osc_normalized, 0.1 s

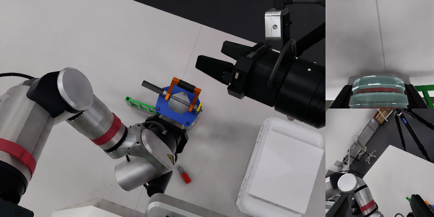R 365 -5 461, 16 94 -31, 62 -34 -71, 87. L 279 39 33, 50 -7 -86, 13 99 0, 72. Camera 165 19 1067, 15 5 -99, 33 -94 0

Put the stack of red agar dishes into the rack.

[0.000, 0.000, 0.000, 0.000, 0.000, 0.000, -1.00, 0.000, 0.000, 0.000, 0.000, 0.000, 0.000, -0.92]
